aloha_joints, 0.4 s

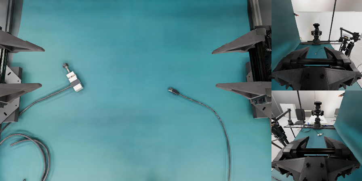R joints 0 -54 71 0 -12 0, -4 -181 277, -2 100 -9, 100 2 1, 63. L joints -1 -58 70 0 -15 0, -5 188 313, -1 -100 5, -100 1 0, 63. Camera -128 -2 674, 20 0 -98, -2 -100 0
[-0.016, -1.016, 1.221, -0.005, -0.257, 0.000, 1.00, 0.002, -0.940, 1.232, -0.005, -0.202, -0.005, 1.00]

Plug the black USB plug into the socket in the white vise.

[-0.057, -0.953, 1.235, -0.091, -0.300, 0.004, 1.00, 0.040, -0.861, 1.225, 0.064, -0.251, -0.006, 1.00]
